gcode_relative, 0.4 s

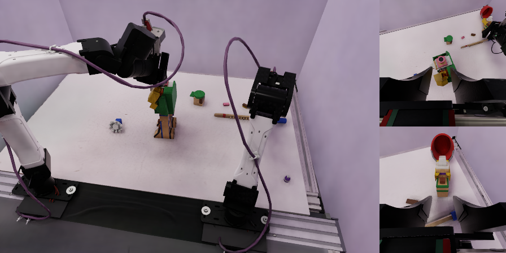R 502 -431 45, 87 -28 -40, -31 -95 0, 60. L 302 -17 277, 85 -24 -46, -28 -96 -2, 50. Camera -346 -219 727, 70 11 -71, 15 -99 0

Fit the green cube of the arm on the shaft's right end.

T1 G91 G1 X11.9 Y-3.9 Z-4.6 A-0.4 B0.3 C0.0 S60.4
T2 G91 G1 X11.2 Y-4.0 Z-6.0 A-0.3 B0.0 C-0.5 S49.6
